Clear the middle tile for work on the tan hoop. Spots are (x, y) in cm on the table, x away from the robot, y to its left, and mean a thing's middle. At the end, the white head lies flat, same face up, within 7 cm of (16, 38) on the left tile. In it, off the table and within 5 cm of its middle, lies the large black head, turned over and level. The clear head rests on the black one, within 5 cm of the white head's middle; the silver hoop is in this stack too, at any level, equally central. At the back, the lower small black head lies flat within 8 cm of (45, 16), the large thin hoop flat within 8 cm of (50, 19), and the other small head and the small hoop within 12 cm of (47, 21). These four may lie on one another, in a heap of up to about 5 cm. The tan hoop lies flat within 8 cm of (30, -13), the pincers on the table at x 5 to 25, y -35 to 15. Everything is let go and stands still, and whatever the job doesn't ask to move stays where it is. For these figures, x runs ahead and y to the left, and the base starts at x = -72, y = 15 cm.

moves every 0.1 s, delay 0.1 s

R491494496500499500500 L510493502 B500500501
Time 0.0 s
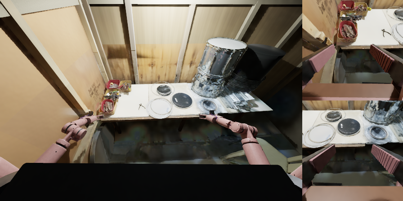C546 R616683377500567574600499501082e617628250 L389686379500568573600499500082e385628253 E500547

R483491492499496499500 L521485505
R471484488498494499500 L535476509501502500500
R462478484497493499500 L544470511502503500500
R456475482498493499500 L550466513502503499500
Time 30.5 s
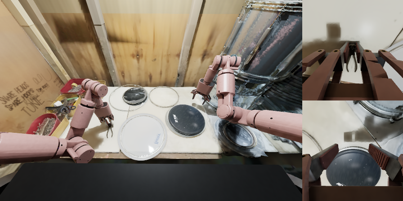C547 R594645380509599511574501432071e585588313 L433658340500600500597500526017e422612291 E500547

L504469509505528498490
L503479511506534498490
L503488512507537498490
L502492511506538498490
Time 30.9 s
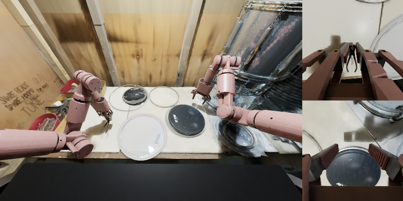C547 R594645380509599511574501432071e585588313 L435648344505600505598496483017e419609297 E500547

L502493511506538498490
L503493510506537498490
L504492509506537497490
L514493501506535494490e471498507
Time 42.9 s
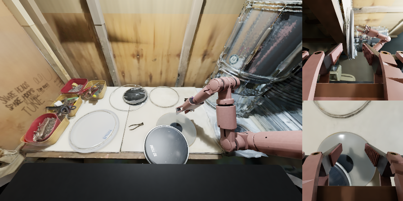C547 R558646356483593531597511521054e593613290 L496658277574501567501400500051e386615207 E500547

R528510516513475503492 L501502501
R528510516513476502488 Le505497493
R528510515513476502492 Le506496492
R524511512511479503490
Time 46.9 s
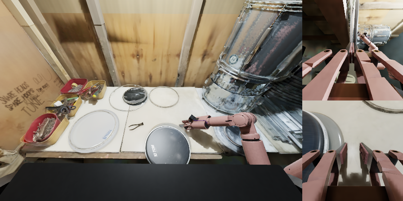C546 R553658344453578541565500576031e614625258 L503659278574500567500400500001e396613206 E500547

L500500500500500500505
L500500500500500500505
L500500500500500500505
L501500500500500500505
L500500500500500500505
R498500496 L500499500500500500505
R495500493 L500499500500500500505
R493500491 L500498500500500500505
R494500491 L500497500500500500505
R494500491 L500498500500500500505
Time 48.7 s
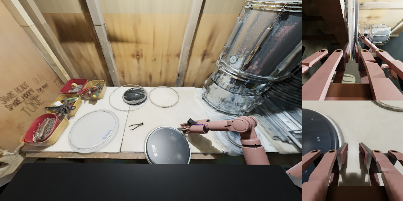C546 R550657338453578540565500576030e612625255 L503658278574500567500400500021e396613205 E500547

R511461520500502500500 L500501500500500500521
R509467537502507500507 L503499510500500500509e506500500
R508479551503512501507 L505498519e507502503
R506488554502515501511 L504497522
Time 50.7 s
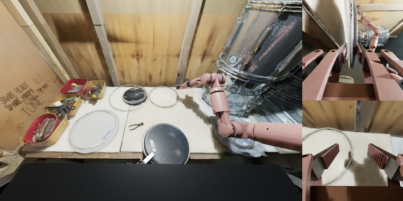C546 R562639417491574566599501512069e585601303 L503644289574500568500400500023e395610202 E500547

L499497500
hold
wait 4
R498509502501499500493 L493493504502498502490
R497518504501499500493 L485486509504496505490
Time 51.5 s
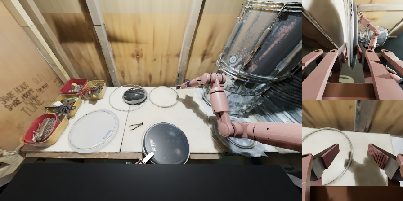C546 R562639418491574567599501512069e585601303 L502642290573500568501400499023e394608199 E500547

R497529505499500500482 L474476514507494508490
R496534507500500501487 L465469518509493510490
R497529505500500501487 L460468518513492516490
R499523502499500500495 L457469518517491521490
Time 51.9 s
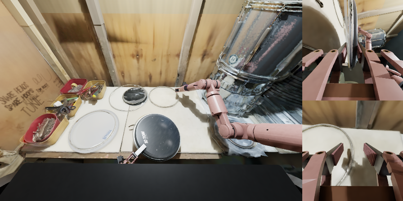C546 R561650420491573567599501513049e585602302 L490631296567501574516402487023e393601192 E500547

R499516501 L461477514519492526490
R499514500 L465484510520493530490
R500508500500500500460 L468488508520494530490
R500503500500500500460 L469490508520495531490
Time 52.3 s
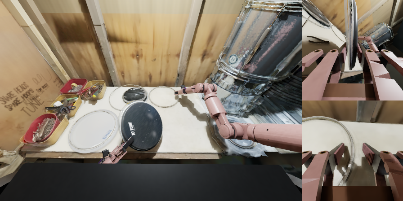C546 R561657421491574567599501513040e585603302 L474621301558503581555425464023e395589184 E500547

R500500500500500500467 L469490508521495531490
R500500500500500500487 L469490508521494531490
L466494507519494532490e513483493
L463497507518495533490
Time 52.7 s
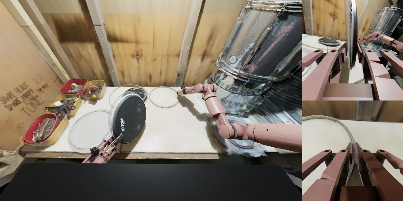C546 R561657421491574567599501513005e585603302 L461616305550502586583473452023e399582180 E500547

R501489497 L459501506517495534490
R501478494 L456504506516495534490
R505477478 L454507506515495534490
R508479464 L453508506515495534490
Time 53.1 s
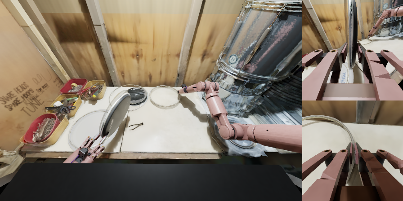C546 R562652418491574567599501513005e586604300 L443616308543503590586530459023e403577178 E500547

R511490452 L452508506514494535490e501503502
R512497446 L451508506514494535490e498507504
R513502442 L452512504514495534490
R513502442 L451516504514495535490
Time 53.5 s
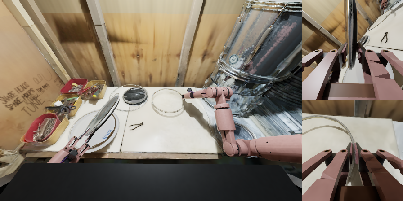C546 R566647397491574567599501513005e590615286 L423620310534503594559577477023e404579180 E500547

R513503444 L452525502512495534490
R512503445e508516454 L454534500511495533490e489524513
R509514462e506511460 L463537499506496526490e484520511
R505525478 L473537498501497519490
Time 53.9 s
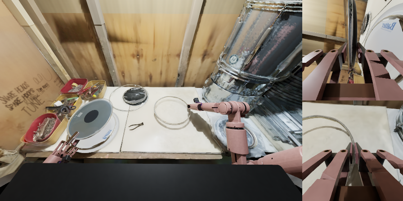C546 R571648375491573567599501513005e594623268 L403632310526502597515599494023e404587185 E500547

R502525489 L483535497497498513490
R500522496 L490533497494499508490
R500512499500500500526 L495528497493500504490e487501499
R500503500500500500526 L498525498493500502490e486499498
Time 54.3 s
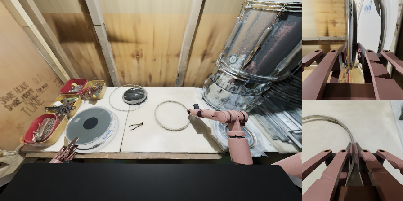C546 R572657371491573567599501513007e596625260 L396646309522511597497599489023e402591187 E500547

R500490500500500500526 L501513499494501501490
R500480500500500500510 L501502501495500501490
R500468501500500500514 L501498501496500501504
R501460501500500500511 L500499501496500501500
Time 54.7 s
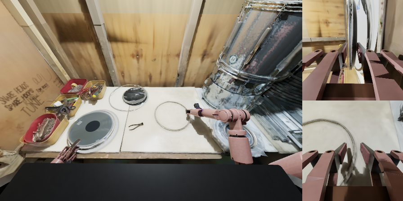C546 R571652370490574566599502513037e595624262 L396651309522520595495598481023e398590186 E500547

R500465502501500500512 L500500501496500501514
R500474502501500500506 L500500501496500501500e491492495
R500488501 L501499501495500501505e489492494
R500496502 L502499501495500501500
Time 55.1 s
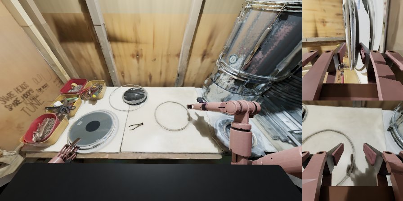C546 R571640370490574567599501513049e593622270 L396650309522526594493597475034e396587184 E500547

L500499501496500501504
L500499502496500501507
L501500502496500501511
L501500501496500501507
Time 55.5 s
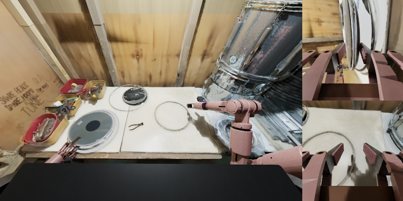C546 R571639371490574567599501513049e593622271 L396650310521533592492595468038e394584182 E500547

L501500501495500501505
L501501501495500501500
L501501501496501501500
L500500502496501501500
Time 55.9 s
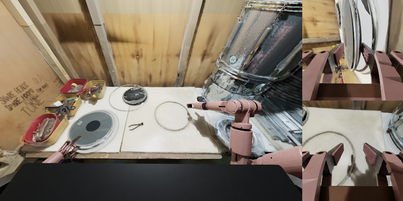C546 R571639371490574567599501513049e593622271 L397650311521539590490592462043e390582181 E500547

L500501502496500501500
L501501501496500501500
L501501501496500501506
L502500502496500501506
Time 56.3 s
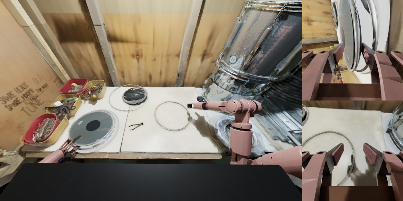C546 R572639371490574567599501513049e593622271 L397651311520545587488589456044e385581181 E500547

Re505501501 L501500501495500500505
Re506501501 L501500501495500500500
L500499495
L499498489
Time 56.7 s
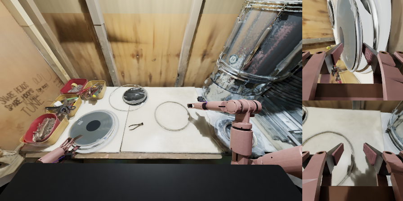C546 R572639371491574567599501512049e594622271 L397651311520551584488586450049e379580182 E500547

L495493482
L494487479
L494487479499500501507
L494488480499500501507
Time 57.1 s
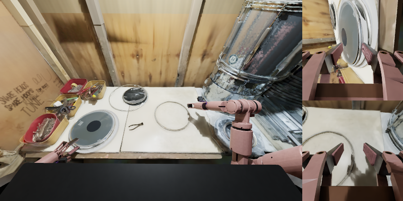C546 R572639371491574567599501512049e594622271 L396647304520551583488586450050e382572178 E500547

L496493488500500500505
L498499496
hold
hold
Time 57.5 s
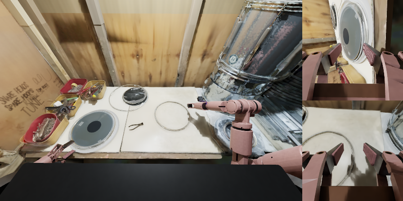C546 R572639371491574567599501512049e594622271 L395644300520551583488586450055e384565176 E500547

hold
hold
hold
hold
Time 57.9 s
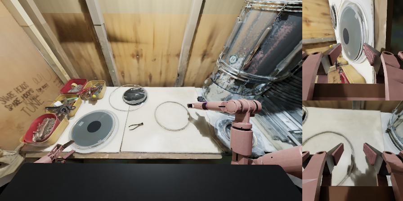C546 R572639371491574567599501512049e594622271 L395644300520551583488586450055e384565176 E500547

hold
hold
hold
hold
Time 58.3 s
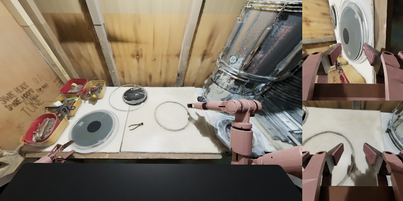C546 R572639371491574567599501512049e594622271 L395644300520551583488586450055e384565176 E500547

hold
hold
hold
hold
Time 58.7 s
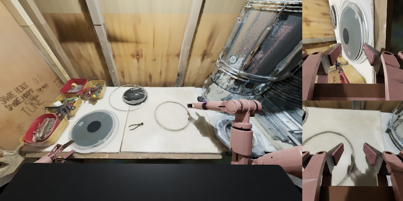C546 R572639371491574567599501512049e594622271 L395644300520551583488586450055e384565176 E500547

done
